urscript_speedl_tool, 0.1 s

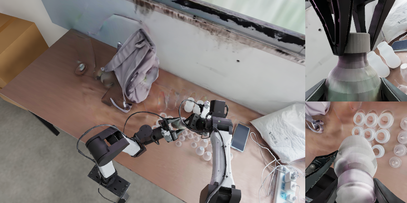R 166 854 399, -47 78 43, 78 59 -21, 35. L 131 890 412, 92 -7 39, 35 60 -72, 58. Camera 1078, 0 85 52, 100 0 0

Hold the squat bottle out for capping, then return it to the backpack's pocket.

speedl(in_tool([-0.004, 0.001, -0.002, -0.05, -0.03, -0.05]), a=5) # right
rq_move(255) # right
speedl(in_tool([0.000, 0.000, 0.000, 0.00, 0.00, 0.00]), a=5) # left
rq_move(208) # left
